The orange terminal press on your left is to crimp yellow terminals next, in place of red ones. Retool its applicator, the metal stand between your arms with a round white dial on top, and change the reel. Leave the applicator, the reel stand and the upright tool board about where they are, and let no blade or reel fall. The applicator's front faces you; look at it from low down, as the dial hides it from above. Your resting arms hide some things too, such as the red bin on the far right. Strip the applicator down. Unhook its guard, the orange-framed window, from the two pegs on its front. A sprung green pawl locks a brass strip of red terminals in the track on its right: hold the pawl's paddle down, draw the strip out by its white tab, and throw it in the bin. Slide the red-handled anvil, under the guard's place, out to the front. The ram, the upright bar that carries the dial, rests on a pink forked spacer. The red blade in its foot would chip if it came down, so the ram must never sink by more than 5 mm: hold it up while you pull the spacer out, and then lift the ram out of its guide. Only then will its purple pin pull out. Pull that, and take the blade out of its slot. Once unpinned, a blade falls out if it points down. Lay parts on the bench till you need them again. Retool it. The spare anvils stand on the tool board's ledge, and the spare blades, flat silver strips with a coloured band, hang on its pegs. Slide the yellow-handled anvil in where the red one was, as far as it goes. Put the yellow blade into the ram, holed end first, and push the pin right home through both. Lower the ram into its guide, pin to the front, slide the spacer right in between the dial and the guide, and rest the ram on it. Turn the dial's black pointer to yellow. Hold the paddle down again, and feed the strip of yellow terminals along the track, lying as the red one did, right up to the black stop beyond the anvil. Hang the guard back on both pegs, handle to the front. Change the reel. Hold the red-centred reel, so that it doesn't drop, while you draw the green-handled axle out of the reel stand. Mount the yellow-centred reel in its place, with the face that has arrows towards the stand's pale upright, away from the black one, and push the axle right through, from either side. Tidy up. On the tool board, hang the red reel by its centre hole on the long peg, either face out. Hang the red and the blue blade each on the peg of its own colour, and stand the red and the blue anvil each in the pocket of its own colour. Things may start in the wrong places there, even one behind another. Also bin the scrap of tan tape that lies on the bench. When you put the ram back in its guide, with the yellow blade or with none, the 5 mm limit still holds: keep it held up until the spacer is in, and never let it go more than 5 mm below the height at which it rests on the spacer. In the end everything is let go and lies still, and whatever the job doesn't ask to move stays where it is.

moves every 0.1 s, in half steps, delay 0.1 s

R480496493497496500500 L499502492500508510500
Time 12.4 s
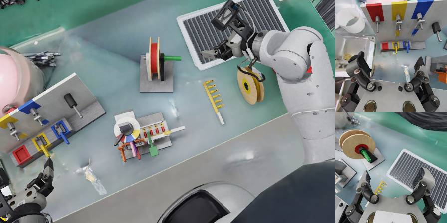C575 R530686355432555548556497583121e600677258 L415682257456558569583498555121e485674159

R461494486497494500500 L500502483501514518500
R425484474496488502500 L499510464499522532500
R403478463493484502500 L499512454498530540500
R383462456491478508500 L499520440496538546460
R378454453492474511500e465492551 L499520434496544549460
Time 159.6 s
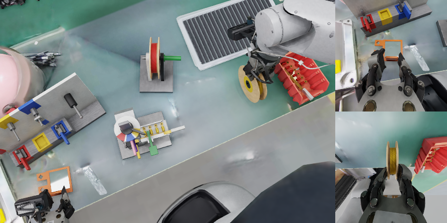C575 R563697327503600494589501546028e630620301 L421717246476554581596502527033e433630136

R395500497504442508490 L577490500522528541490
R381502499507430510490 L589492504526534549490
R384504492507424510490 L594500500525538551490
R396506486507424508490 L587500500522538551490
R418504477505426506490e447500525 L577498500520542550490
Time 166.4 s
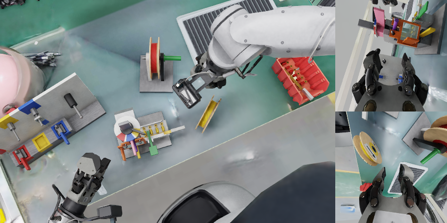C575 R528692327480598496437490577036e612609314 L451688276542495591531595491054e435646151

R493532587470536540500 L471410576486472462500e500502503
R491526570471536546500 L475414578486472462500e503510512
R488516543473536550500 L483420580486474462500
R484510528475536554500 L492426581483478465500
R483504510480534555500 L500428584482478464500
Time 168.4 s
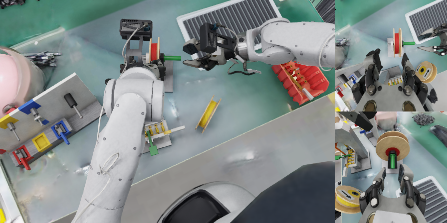C575 R511693341407536500498495600035e624620306 L487679327499578563600501501054e464650220

L519516501491498498500
L507506500e494492505
Le487494501
L494502498
L495504496
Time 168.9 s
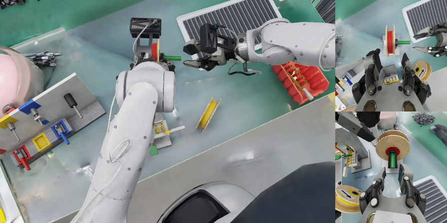C575 R511693341407536500498495600035e624620306 L491681327499581558600499502054e467648224

L497504498
L498504499
L498504499
L498504499
L498504499
L498504499
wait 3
L498512506
L498524513
R484508501 L500534520
R470516503500498500500 L505536524
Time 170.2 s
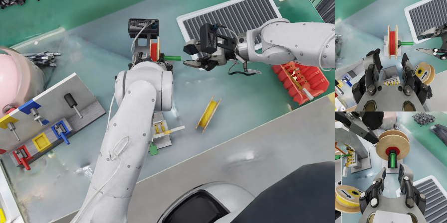C575 R511693342407537501499495600035e623620306 L490684329499581558600500503054e467648224

R460516498 L505532521e505486514
R458514496 L504524518e502482514
R472508494502498501465 L499512512499498502460
R486502495500498500465 L502504504500498500460
R495500496500500500478 L506496502500500500460
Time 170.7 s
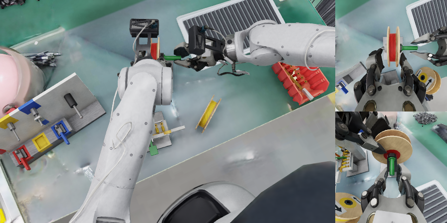C575 R504697342407537500498495600018e618622309 L490691333498582558600499504036e468646226

R497498498500500500487 L504496501500502500472
R497498498500498500488 L504496501500502500472
R497498498500498500487 L504496501500500500472
R497498498 L502496501
R497498498 L503496502
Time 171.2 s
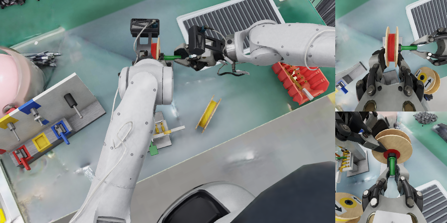C575 R504697342407537500498496600013e618622309 L490691333498582557600499504028e469646227

R497498498 L504496501
R497498498 L504496501
R497498498 L504496501
R497498498 L504496501
R497498498 L504496501
R497500498 L504496501
L504498501
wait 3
R504498498
R508498499
R517498497
R523500499
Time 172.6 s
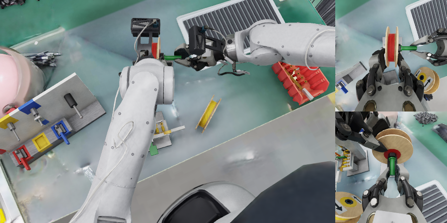C575 R505696342407537499497495600013e618622309 L490690333498582557600499504028e469645227

R533500499
R539500501
R543502502
R543502502
R543502502
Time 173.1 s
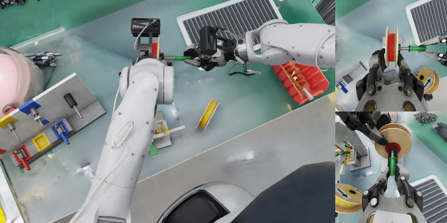C575 R512696341407537499497495600013e623620307 L490690333498582557600499504028e469645227

R543502502
R540502502
R539502501
R525502503
R512502504
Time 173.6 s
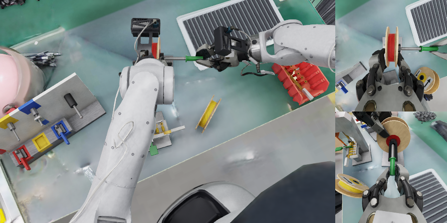C575 R521696341407537499497495600013e627619304 L490690333498582557600499504028e469645227

R505500504
R505500504
R505500504
R505500504
R503502502
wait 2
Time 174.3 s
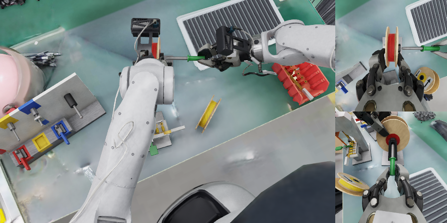C575 R522696341407537499497495600013e628618303 L490690333498582557600499504028e469645227

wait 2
L499480494
L498460489
L497436483
L496426482
L495422484
